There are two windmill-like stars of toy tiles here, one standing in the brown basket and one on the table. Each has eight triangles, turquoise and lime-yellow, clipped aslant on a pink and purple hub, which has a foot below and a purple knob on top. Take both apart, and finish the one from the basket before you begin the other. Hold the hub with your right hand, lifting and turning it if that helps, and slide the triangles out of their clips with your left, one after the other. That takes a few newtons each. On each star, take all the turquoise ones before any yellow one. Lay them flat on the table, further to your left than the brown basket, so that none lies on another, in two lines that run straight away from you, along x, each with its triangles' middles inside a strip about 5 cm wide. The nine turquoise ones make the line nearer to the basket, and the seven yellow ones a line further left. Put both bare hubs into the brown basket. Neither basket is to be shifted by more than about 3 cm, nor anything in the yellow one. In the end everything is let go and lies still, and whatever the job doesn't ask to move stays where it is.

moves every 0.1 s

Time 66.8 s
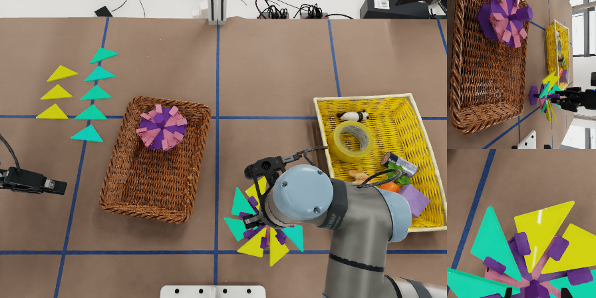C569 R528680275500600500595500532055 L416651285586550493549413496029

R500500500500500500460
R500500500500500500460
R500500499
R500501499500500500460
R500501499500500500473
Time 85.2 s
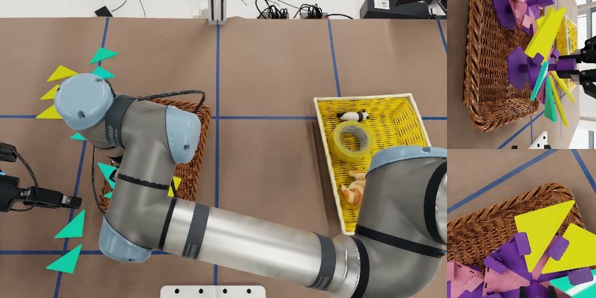C569 R453666303500600500450500414027 L419665280586550494550413496029

R498499498500480500490 L566494511500502496500
R499499499500489500490 L561506506
R499499499500495500490 L556514501
L542516500
L532514499
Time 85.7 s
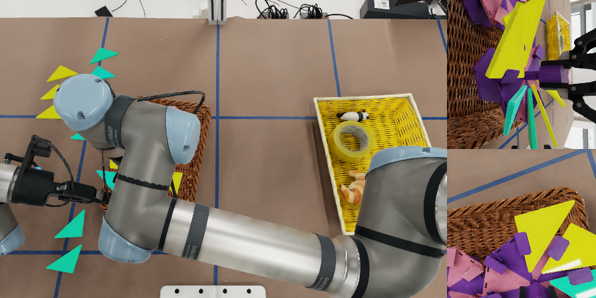C569 R453666303500600500465500406027 L438664282588547493547412495029

L520510499
L512506499
L506504500
L503502500
hold
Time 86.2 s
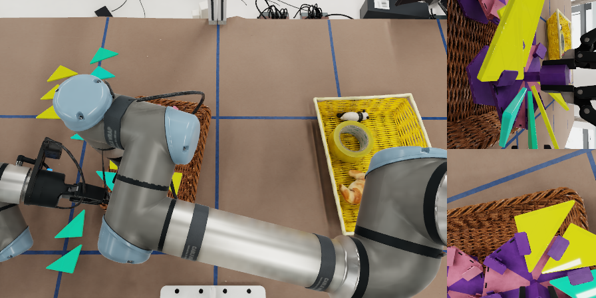C569 R453665302500600500465500406027 L442666282588547493547412495029

hold
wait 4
L500500500500500500470
L500499500500500500470
L501499500500500500470
L501498500
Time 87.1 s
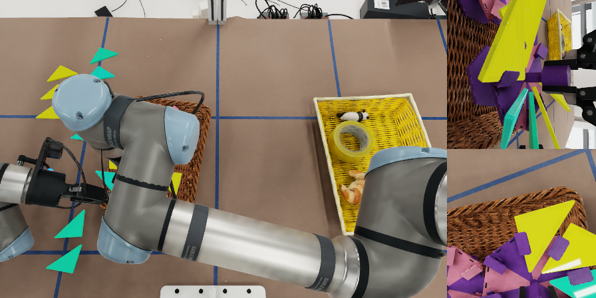C569 R453665302500600500465500406027 L442667282588547493547412495009

L500498500500500500486
L499498500500500500495
L492494500500500500495
L485491500500500500495
L467482498
L451474497
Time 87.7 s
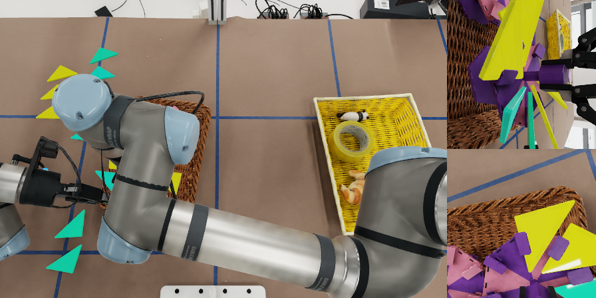C569 R452665302500600500465500406027 L439664282588547493547412495004

L435466495
L424460493
L414460493500499501495
L407462494500497501495
L397472499500495503495
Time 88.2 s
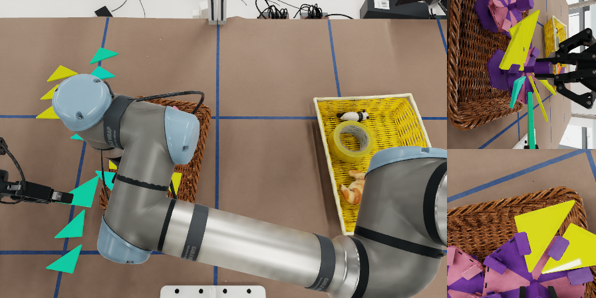C569 R453665302500600500465500406027 L416654280588547493547412495004

L390480503500492505495
L385489506499490506495
L382497509499488507495
L406514510499487507495
L431529510499487507495
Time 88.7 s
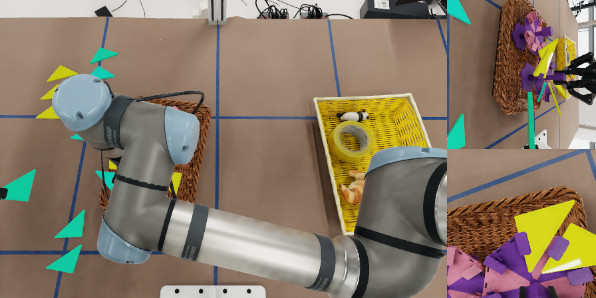C569 R453665302500600500465500406027 L384651283585552502552415501004

L474552510499487507495
L509571511499487507495
L536588511499487508495
L552598510499488508495
L551591509499490507495
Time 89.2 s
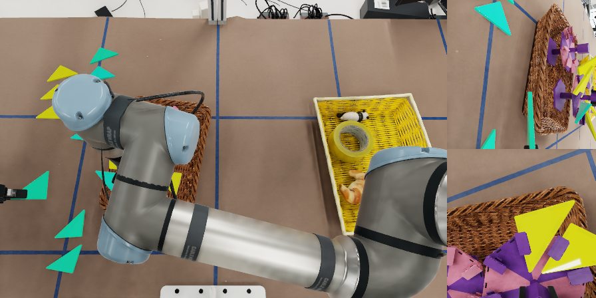C569 R453665302500600500465500406027 L386672286580558512558419509004

L545582506500492505495
L533566504500495504495
L523553503500497502495
L515539502
L509529501
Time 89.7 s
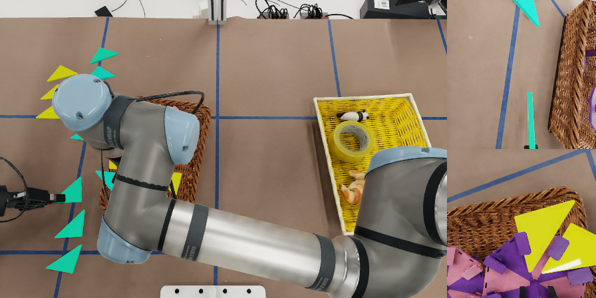C569 R453665302500600500465500406027 L396691288577561516560421513004

L505518501
L503511500
L502506500
L501503500
hold
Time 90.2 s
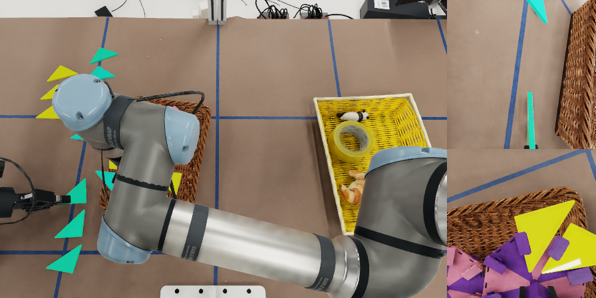C569 R453665302500600500465500406027 L397695288577562516560421513004

hold
hold
R500500500500494500490 L500500500500500500525
R500500500500488500490 L499499500500500500525
R500500500500473500490 L496496499500500500525
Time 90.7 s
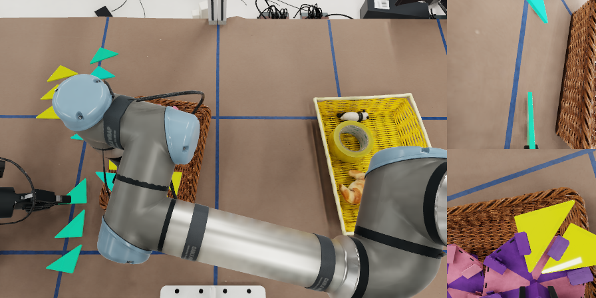C569 R453665302500600500469500405027 L397695288577561516560421513011

R500500500500459500490 L492493499500500500525
R500500500500446500490 L483485497500500500512
R500500500500437500490 L474478495
R500499499500443500490 L482469494500502499500
R500499499500452500490 L492461493500504498500
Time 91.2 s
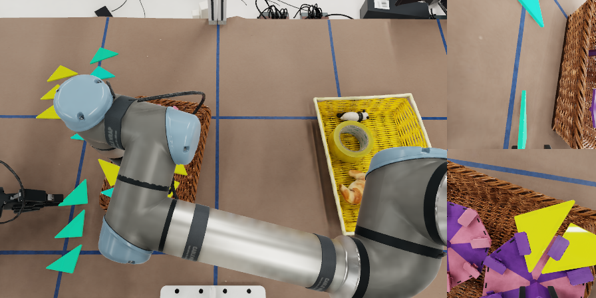C569 R453665303500600500521500402027 L393690287578561516560421512029

R500499499500468500490 L521449493500509496500
R500499499500481500490 L546440494499513494500
R499499499500490500490 L568433494499516493500
R499499499500495500490 L582427494499519492500
L588431495500519492500
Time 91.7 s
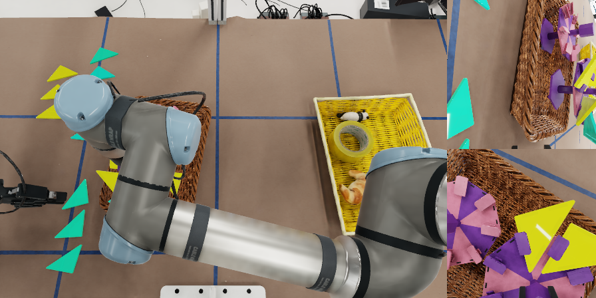C569 R453665303500600500541500409027 L407673285582556505556417505029

L588437494500518492500
L585459494500514494500
L581479494500510495500
L569497494500507497500
L560510494500504498500
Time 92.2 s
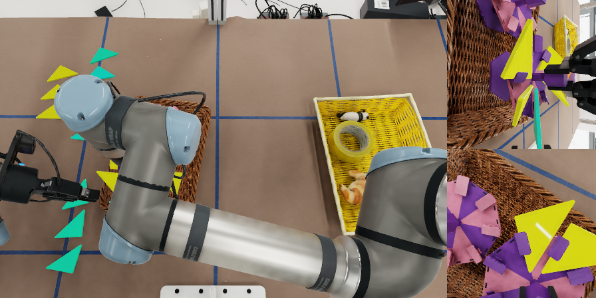C569 R453665303500600500542500409027 L430662283586551493551414498029

L545513495
L532514497
L520510498
L512506499
L506504499
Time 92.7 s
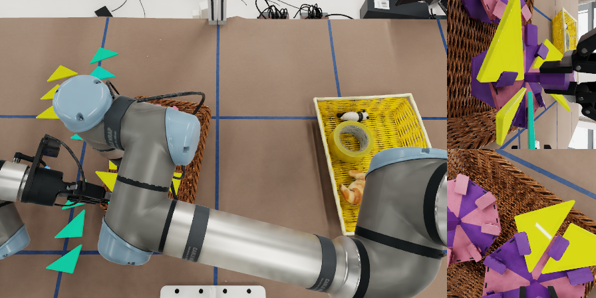C569 R453665302500600500542500409027 L441665282586550492550414497029

L503502500
hold
hold
hold
hold
L500500500500500500470
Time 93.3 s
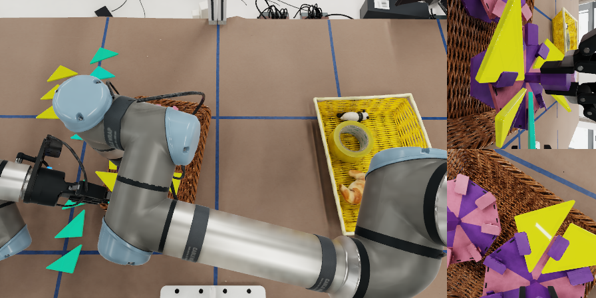C569 R453665302500600500542500409027 L442666282586550492550414497029

L500500500500500500470
L500500499500500500470
hold
L499500500500500500486
L499499500500500500495
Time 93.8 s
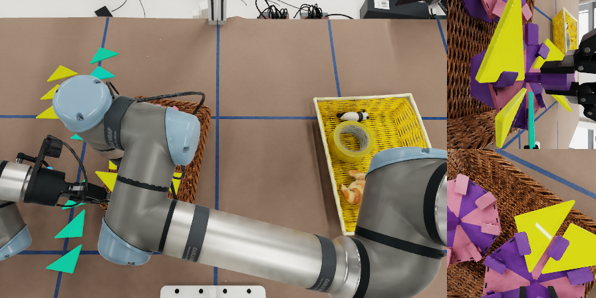C569 R452665302500600500542500409027 L442666282586550492550414497004

L494496500500500500495
L489494500500500500495
L474484499
L460476499
L445467497
L434461495
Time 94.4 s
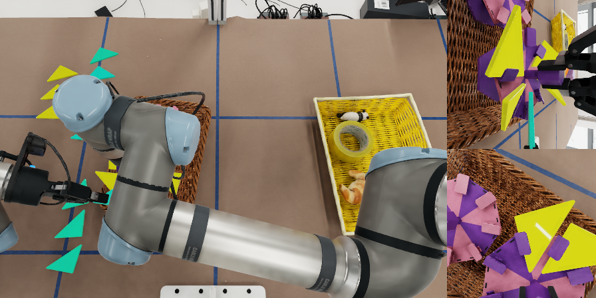C569 R452665302500600500542500409027 L433661282586551492550414497004

L424458496500499500495
L417457497500498501495
L407465507500494502495
L399473516500490503495
L392483526500486504495
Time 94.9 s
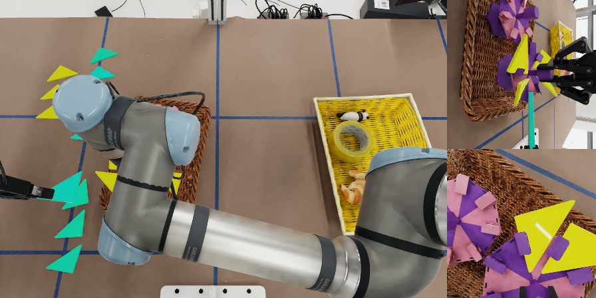C569 R453665302500600500542500409027 L411650282586551494551414498004

L387490534499482505495
L396502539499481505495
L408512541499480505495
L444531540500480505495
L477548539500481505495
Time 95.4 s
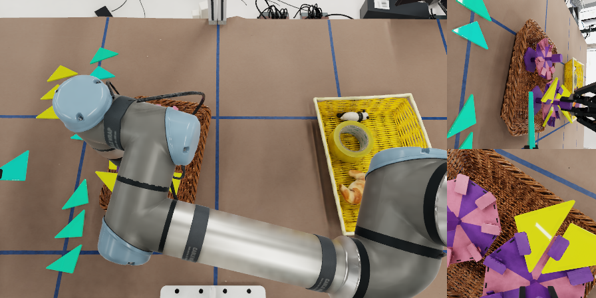C569 R453665302500600500542500409027 L380651294582556511555417510004

L510567539500481505495
L533581538500481505495
L547588537500482505495
L553591536500483505495
L547582529500486504495
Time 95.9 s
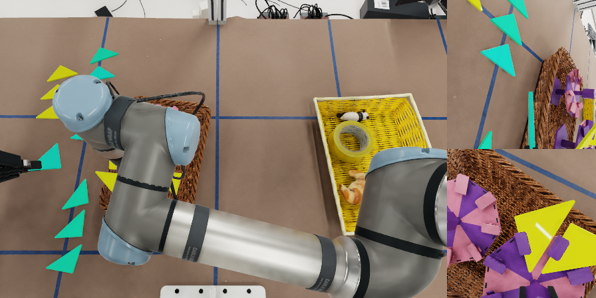C569 R453665302500600500542500409027 L387672305576559525556420520004

L539571522500489503495
L528558515500493502495
L519547510500496501495
L513536506
L509527504
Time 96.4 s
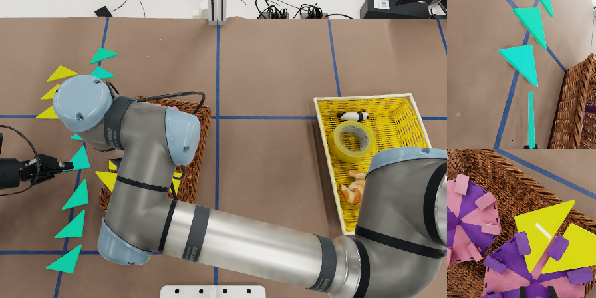C569 R453665302500600500542500409027 L396692310572562532556421525004

L505517502
L503510502
L502505501
L502502501
hold
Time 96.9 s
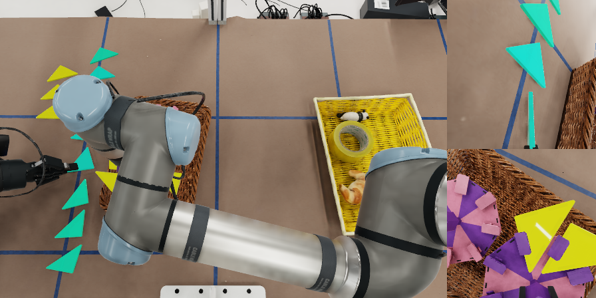C569 R453665302500600500542500409027 L397695311572562532556421525004

hold
R500500500500507500490 L500500500500500500525
R500500500500514500490 L500500500500500500525
R500500500500532500490 L495496498500500500525
R500500500500548500490 L491492496500500500525
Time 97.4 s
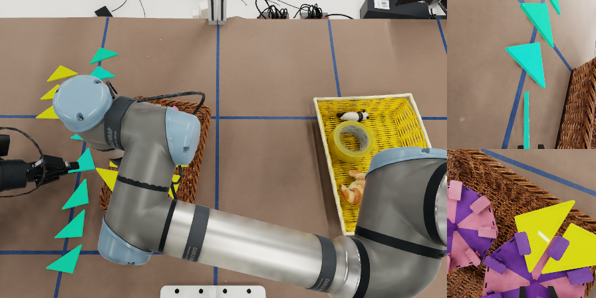C569 R453665302500600500531500405027 L398695311572561532556421525023

R500500500500562500490 L483484492500500500512
R500500499500571500490 L475476488
R499499499500576500490 L486465480500505499500
R499499499500579500490 L499457473500510497500
R498498500500579501490 L527447464500517495500
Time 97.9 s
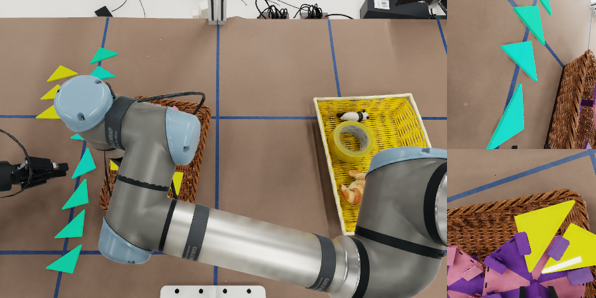C569 R453666302501600500460500408027 L394687306574561529556420523029

R498498500500578501490 L550439457500524494500
R498498500500566501490 L565435453500528493500
R498498500500554501490 L573433451501530493500
R498499500500536500490 L578436451501530492500
R499499500500522500490 L582439452501529492500
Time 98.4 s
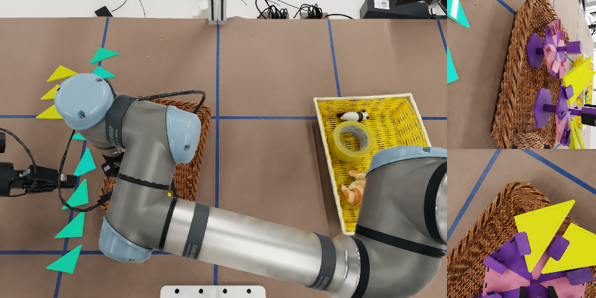C569 R453666302500600500413500451027 L413669293583555507554416507029

R499499499500512500490 L580460461501523494500
R499499499500506500490 L578479468500518495500
R499498499 L568498477500512497500
R499498500 L559510484500507498500
R499498500 L544513490500504499500
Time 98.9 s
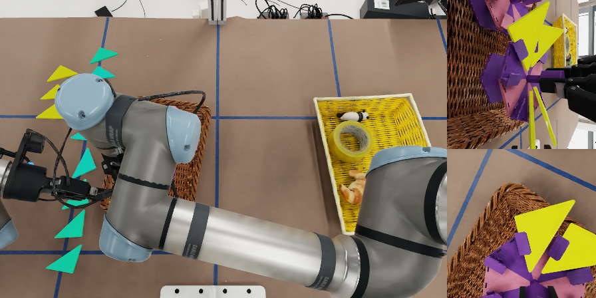C569 R453666302500600500409500458027 L435663284586551492551414497029

R498498500 L532513494
R498498500 L520510497
L511506498
L506504499
L502502500
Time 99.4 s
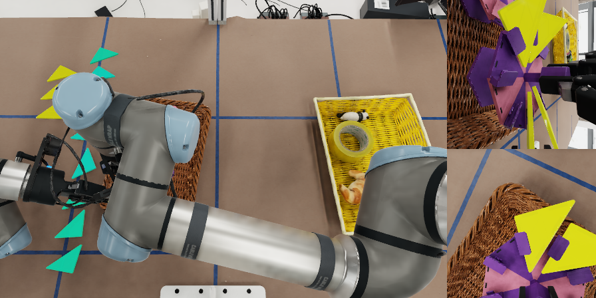C569 R452665302500600500409500458027 L442665283586550491550414497029

hold
hold
hold
L500500500500500500470
L500500500500500500470
L500500500500500500470
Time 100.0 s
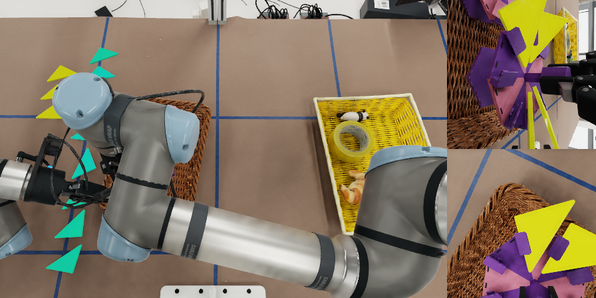C569 R453665302500600500409500458027 L442666283586550491550414497021

hold
L500500500500500500486
L499500500500500500495
L494497500500500500495
L490494500500500500495
L474485498
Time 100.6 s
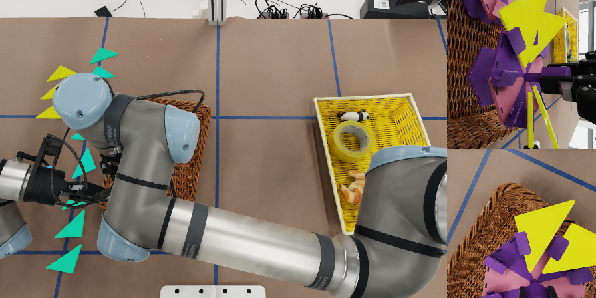C569 R452665302500600500409500458027 L441665283586550491550414497004

L460476497
L443466494
L430459492
L417460489
L407463487500500501495
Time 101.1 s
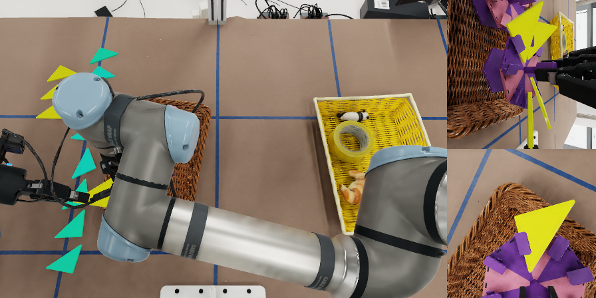C569 R452665302500600500409500458027 L424656281586551491550414497004

L400473485500500502495
L395482483
L390489482501500503495
L384495481501500504495
L381498480501500504495
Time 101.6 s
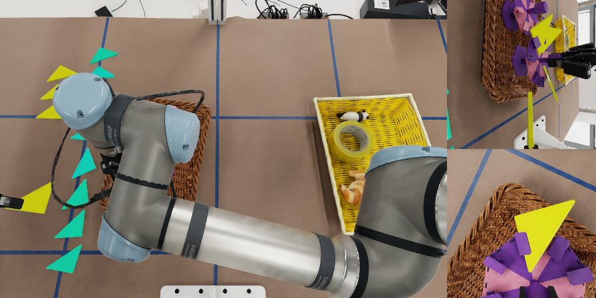C569 R453665302500600500409500458027 L392650276585553491552415496004

L379500480501500504495
L392512478501500504495
L406525477501500505495
L438551474501500505495
L465574472501501506495
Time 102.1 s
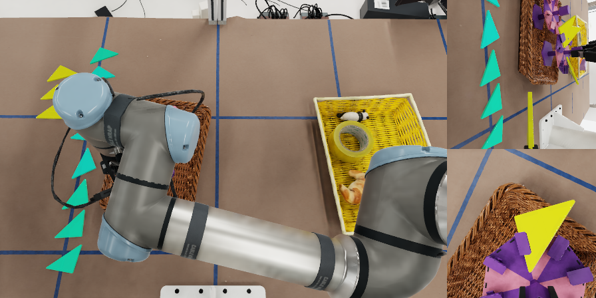C569 R453665302500600500409500458027 L363656270582556492556417495004

L487590471501501506495
L501599470501501506495
L507591475501501505495
L508579480501500504495
L509563487
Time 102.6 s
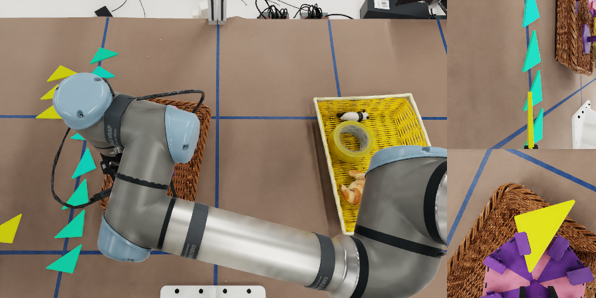C569 R453665302500600500409500458027 L362681263579561492560420494004

L509551492
L508537495
L506528497
L505517499
L503510499
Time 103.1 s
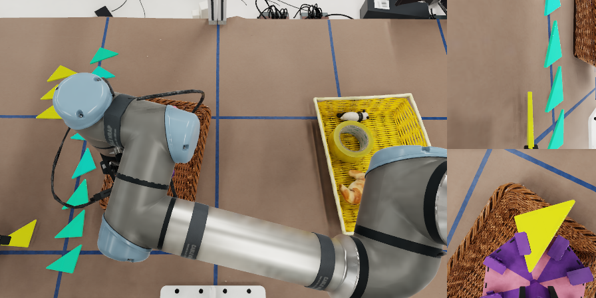C569 R453665302500600500409500458027 L364694261578562492561421494004

L502505500
L501502500
hold
hold
hold
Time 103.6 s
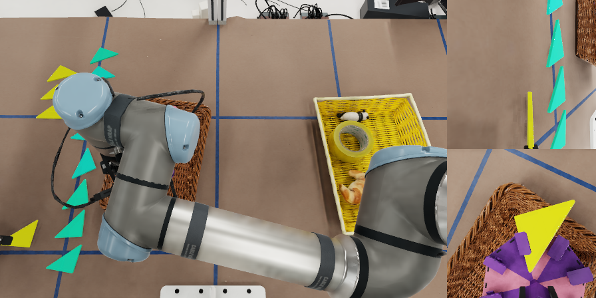C569 R453665302500600500409500458027 L364695261578562492561421494004

R500500500500506500490 L501500500500501500525
R500500500500511500490 L500500500500500500525
R500500500500527500490 L495496501500500500525
R500500500500540500490 L490492501500500500525
R500500500500553500490 L481484503500500500512
